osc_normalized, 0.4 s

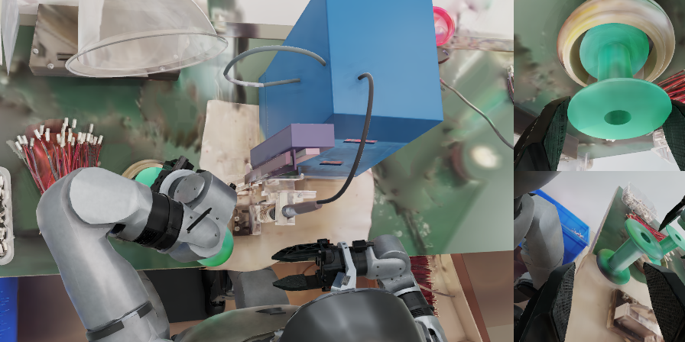R 88 -84 80, -4 97 -24, 79 18 58, 49. L 223 98 73, 20 25 -95, -82 57 -2, 63. Camera 143 191 852, 13 -31 -94, -7 -95 30

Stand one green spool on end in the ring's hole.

[0.000, 0.000, 0.000, 0.000, 0.000, 0.000, -0.21, -0.012, -0.006, -0.034, 0.000, 0.000, 0.000, 0.48]
